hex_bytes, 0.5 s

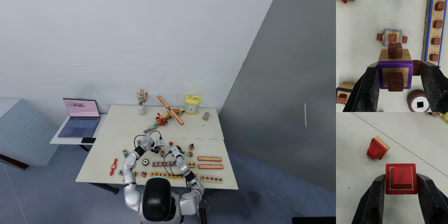R 68 999 453, -12 46 88, 85 -40 33, 31. L -88 961 420, 35 94 -1, 8 -4 -100, 42. Camera 1066, 0 76 65, 100 1 0

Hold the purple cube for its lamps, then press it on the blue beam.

91E73F69A724AB849BFFF95781570C755AD44C4FFF
